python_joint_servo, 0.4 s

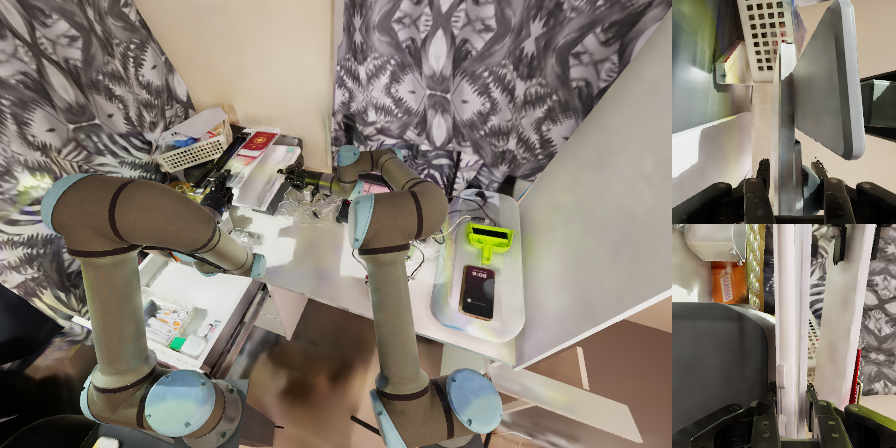R joints 99 -36 57 -13 30 -96, 761 187 171, 35 94 -6, 3 5 100, 24. L joints 81 -56 126 -250 -90 87, 651 340 254, 99 -14 -1, 2 6 100, 38. Camera -100 -9 919, 63 -1 -77, -1 -100 1
right.servo_j([1.726, -0.630, 0.986, -0.232, 0.518, -1.668])
right.gripper.move(0.024)
left.servo_j([1.414, -0.973, 2.202, -4.366, -1.563, 1.518])
left.gripper.move(0.038)

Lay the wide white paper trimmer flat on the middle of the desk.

right.servo_j([1.678, -0.836, 1.343, -0.386, 0.494, -1.675])
right.gripper.move(0.000)
left.gripper.move(0.000)
